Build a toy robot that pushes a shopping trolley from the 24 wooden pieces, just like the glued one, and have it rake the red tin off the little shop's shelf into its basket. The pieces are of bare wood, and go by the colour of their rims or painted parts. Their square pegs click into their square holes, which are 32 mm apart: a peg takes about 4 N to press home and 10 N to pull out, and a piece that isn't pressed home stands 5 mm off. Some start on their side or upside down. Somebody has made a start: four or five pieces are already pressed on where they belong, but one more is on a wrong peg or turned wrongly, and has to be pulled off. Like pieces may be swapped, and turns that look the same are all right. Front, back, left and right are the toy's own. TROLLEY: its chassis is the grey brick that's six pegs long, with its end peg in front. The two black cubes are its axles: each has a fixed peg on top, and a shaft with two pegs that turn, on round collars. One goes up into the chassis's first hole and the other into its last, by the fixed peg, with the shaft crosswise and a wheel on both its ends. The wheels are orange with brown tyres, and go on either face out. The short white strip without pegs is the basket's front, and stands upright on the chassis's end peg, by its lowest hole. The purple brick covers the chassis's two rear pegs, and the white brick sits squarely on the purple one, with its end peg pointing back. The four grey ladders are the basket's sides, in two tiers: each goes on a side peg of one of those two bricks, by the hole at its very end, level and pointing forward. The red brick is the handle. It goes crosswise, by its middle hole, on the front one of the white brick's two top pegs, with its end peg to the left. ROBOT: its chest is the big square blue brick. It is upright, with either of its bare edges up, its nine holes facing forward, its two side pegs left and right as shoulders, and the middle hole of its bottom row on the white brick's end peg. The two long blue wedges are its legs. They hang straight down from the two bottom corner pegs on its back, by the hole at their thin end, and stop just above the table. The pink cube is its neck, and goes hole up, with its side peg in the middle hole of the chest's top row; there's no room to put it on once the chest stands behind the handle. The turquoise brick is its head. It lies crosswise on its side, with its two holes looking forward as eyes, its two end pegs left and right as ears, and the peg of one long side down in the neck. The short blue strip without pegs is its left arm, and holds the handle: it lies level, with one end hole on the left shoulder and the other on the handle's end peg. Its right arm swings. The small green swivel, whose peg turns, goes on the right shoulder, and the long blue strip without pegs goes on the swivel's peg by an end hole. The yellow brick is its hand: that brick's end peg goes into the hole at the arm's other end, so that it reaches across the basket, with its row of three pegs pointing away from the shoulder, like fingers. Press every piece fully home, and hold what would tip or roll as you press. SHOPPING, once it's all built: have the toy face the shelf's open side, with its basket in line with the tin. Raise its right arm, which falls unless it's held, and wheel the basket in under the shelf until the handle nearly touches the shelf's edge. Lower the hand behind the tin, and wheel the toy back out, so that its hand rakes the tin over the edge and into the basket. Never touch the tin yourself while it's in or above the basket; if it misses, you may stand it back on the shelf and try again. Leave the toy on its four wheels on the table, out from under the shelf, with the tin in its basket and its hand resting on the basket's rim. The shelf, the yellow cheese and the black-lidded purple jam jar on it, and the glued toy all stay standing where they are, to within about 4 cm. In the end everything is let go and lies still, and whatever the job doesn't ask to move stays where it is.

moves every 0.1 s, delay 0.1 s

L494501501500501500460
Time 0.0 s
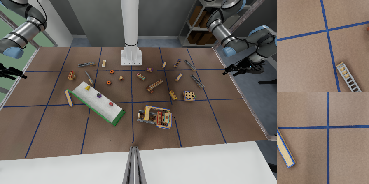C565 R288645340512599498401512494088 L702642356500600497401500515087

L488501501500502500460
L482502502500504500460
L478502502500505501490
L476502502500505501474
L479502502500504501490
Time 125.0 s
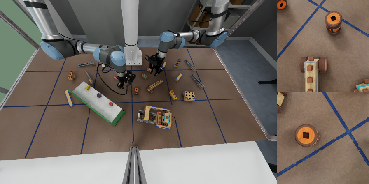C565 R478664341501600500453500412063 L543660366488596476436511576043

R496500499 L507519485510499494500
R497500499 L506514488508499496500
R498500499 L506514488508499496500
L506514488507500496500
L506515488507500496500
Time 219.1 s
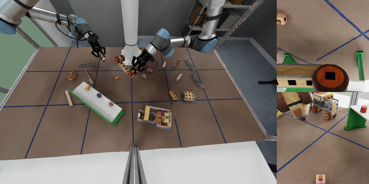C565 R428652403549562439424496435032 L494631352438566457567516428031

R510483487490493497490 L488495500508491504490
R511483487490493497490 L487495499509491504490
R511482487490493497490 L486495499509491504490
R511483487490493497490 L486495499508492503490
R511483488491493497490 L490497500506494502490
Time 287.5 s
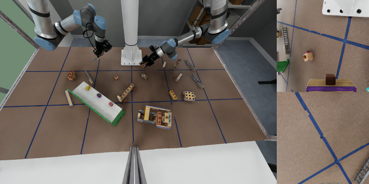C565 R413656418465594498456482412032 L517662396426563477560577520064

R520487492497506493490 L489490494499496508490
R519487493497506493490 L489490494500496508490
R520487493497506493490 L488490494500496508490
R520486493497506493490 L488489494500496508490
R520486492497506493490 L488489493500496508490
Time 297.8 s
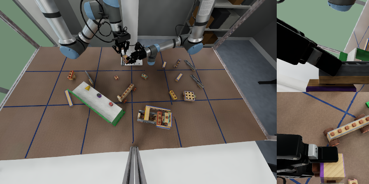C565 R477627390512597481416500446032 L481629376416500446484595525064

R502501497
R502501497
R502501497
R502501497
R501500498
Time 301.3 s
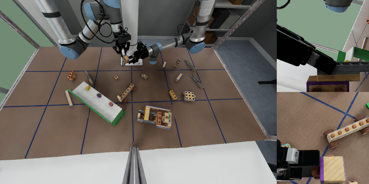C565 R478628389512597481416500446032 L487629380416501446486596523074

L518500510489501485500
L517501509485501480500
L517501508482502477500
L518502507481503475500
L518502507480503474500
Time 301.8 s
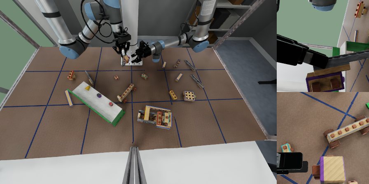C565 R478628389512597481416500446032 L492630382416508446504599510074

L519502507480504473472
L520502506480504473472
L521503506481504472472
L521503506481505472490
L522503506482505472487
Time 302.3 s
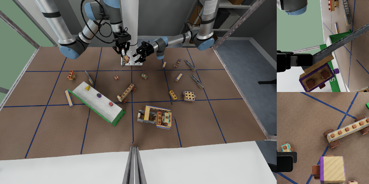C565 R478628389512597481416500446032 L498631384418521446532594488046

L523503506482506472500
L523503506483506472500
L524504505483507472500
L524504505484507472500
L525504504484508472500
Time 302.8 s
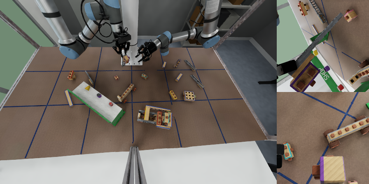C565 R478628389512597481416500446032 L505632385423534446556577469046

L520503504488506478500
L520503504488507478500
L520503503489507478500
L517502503491506482500
L518502503491506481500
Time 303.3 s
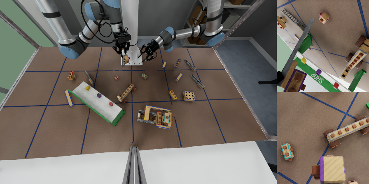C565 R478628389512597481416500446032 L512633386429545446570557456046

L520502503490507480500
L517502503492506482500
L519502503491507481500
L520503503491507479500
L518502502492507482500
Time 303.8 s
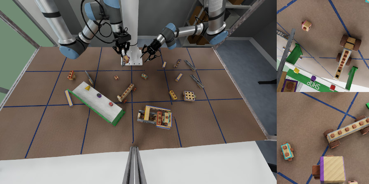C565 R478628389512597481416500446032 L517634386435553446576538447046

L520503502492508480500
L521503502493508480500
L520502502494508481500
L521503502494508480500
L522503503494509480500
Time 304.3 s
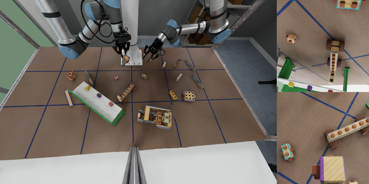C565 R478628389512597481416500446032 L523635387443562446577517438046

L520503503494508481500
L521503503495509481500
L522503503495509480500
L521503502496509481500
L522503502496510480500
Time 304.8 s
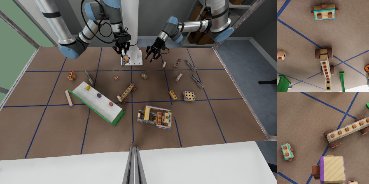C565 R478628389512597481416500446032 L529637387452569447572498431046

L523503502497510480500
L523503502497510481500
L523503503498510480500
L524503503498511480500
L524503503498511481500
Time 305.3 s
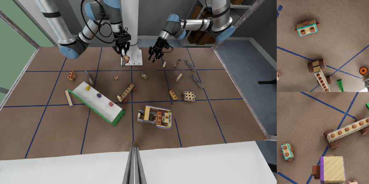C565 R478628389512597481416500446032 L536638387462577449563481425046

L524503503499511481500
L525503503500511481500
L525503503500511481500
L519502502500508485500
L519502502501509485500
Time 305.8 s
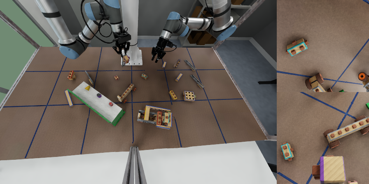C565 R478628389512597481416500446032 L544639388473583452548468418046

L519502502501509485500
L521502502502510484500
L517502502502508487500
L518502502502509487500
L519502502503509487500
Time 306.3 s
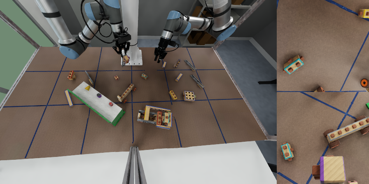C565 R478628389512597481416500446032 L550640388482587455535463414046

L521503503503510486500
L519502502503508488500
L520502503504509487500
L521502502504509487500
L522503503505510486500
